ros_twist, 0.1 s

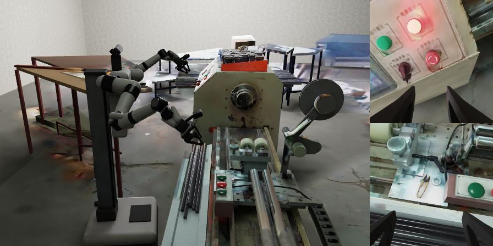R 467 -612 324, 76 -2 -64, -2 -100 0, 75. L 502 531 417, 68 -17 -71, -51 -81 -29, 35. Base. Camera 298 -1998 915, 7 94 -34, 100 -7 0

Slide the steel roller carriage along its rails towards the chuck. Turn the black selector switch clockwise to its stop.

right_twist: {linear: {x: 0.000, y: 0.000, z: 0.000}, angular: {x: 0.00, y: 0.00, z: 0.00}}
right_gripper: {position: 0.075}
left_twist: {linear: {x: 0.000, y: 0.000, z: 0.000}, angular: {x: 0.00, y: 0.00, z: 0.00}}
left_gripper: {position: 0.036}
cmd_vel: {linear: {x: 0.049, y: 0.009}, angular: {z: 0.03}}
